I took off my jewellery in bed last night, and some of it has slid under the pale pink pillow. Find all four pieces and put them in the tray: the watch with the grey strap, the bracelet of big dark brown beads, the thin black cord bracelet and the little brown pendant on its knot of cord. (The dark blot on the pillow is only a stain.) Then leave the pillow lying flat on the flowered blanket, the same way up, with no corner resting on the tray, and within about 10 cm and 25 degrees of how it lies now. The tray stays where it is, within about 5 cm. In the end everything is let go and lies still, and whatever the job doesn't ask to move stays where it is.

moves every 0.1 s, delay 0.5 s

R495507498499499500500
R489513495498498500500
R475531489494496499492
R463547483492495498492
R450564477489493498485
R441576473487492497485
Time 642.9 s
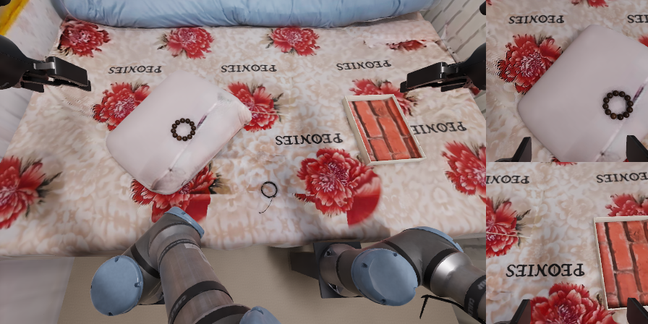C566 R597582330499588548600500503087 L413580326497588548600501504088

R435584470485491497482
R432588469484490497485
R430590468484489497482
R429591467484489497485
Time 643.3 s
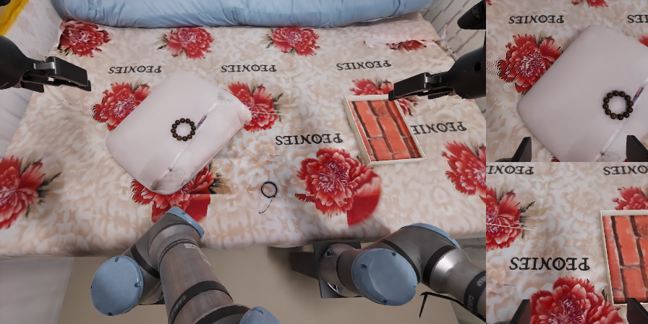C566 R592588328498589545600500506085 L413580326497588548600501504088

R428592467484489497483
R428592466484489497486
R429592466484490496483
R429592466483490496486
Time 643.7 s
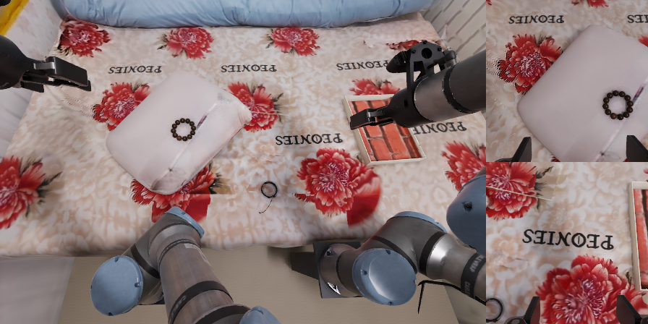C566 R575610320497595532599498514068 L413580326497588548600501504088

R432588467484490497484
R435584468485490497487
R447569473488492498489
R458555478490494498492
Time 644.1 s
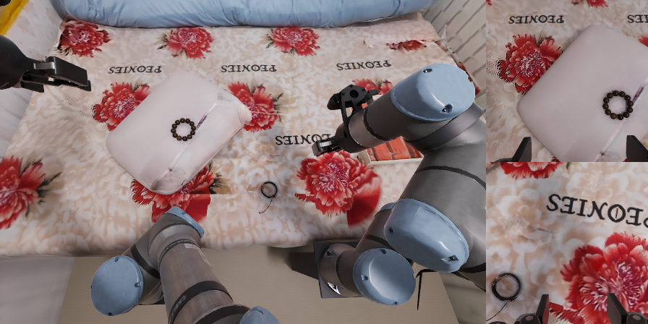C566 R560629313497598520597498522055 L413580326497588548600501504088

R473536485493496499495
R484522491496498499500
R491512495
R496506498
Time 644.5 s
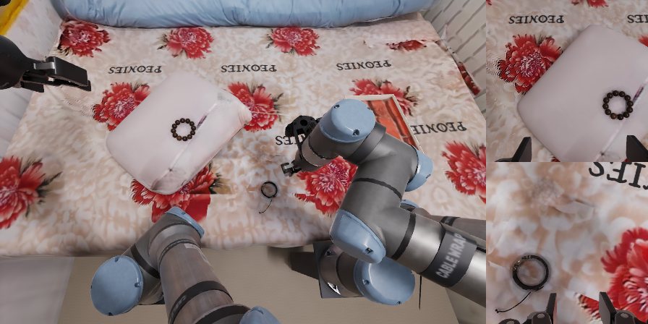C566 R541653305499600506595499532039 L413580326497588548600501504088

R498503499
hold
hold
hold
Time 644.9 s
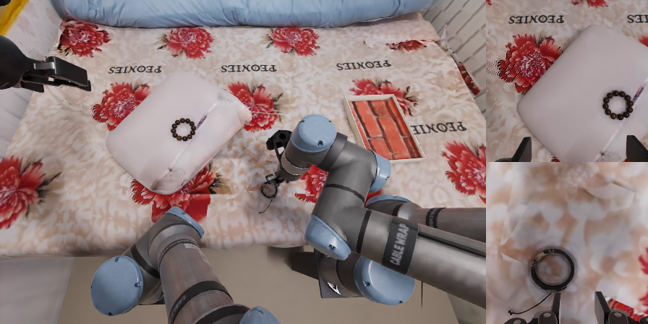C566 R535661301500600500594500535035 L413580326497588548600501504088

hold
R499504501
R499508502
R499518504
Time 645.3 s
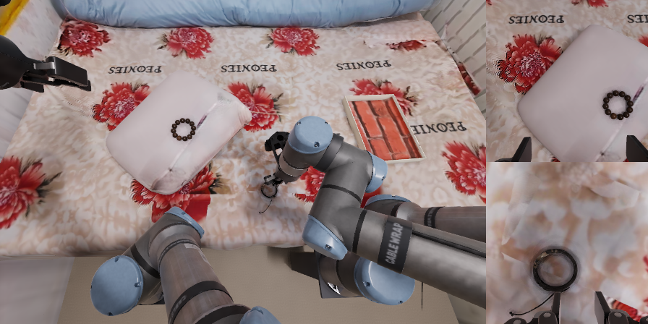C566 R535662301500600500594500535035 L413580326497588548600501504088

R498528506
R498536508
R498541508
R499540507
R500537505
R500530503
R500524502
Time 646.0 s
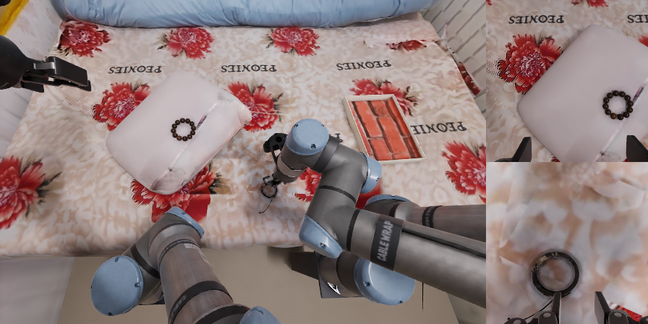C566 R534666302500600500594500535035 L413580326497588548600501504088

R500517501
R501512501
R501507501500500500465
R501504501500500500465
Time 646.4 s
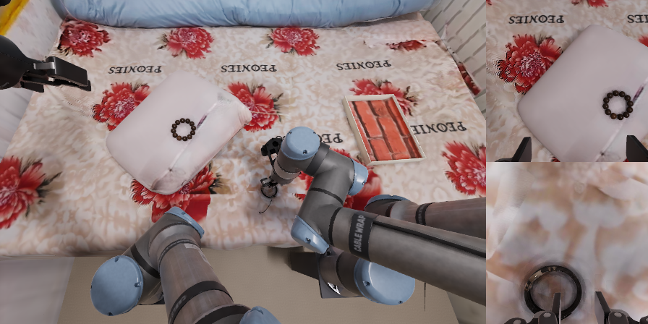C566 R534676303500600500594500535035 L413580326497588548600501504088

R501502501500500500465
hold
R501501500500500500476
R501501500500500500492
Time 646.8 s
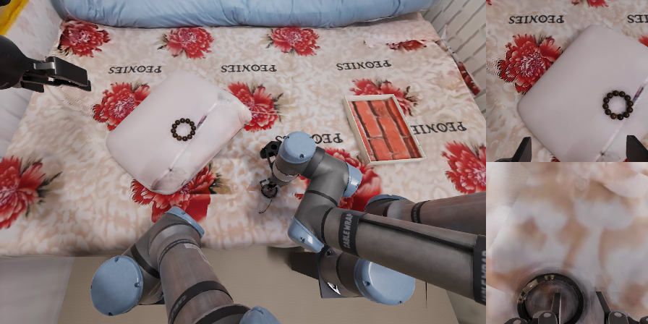C566 R533680304500600500594500535035 L413580326497588548600501504088

R501497500500500500495
R501494500500500500495
R501485500500500499495
R500476500
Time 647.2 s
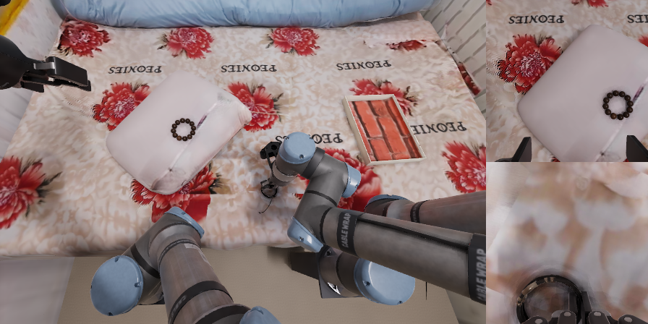C566 R533681304500600500594500535007 L413580326497588548600501504088

R499468501
R499464501
R498467501
R498472501
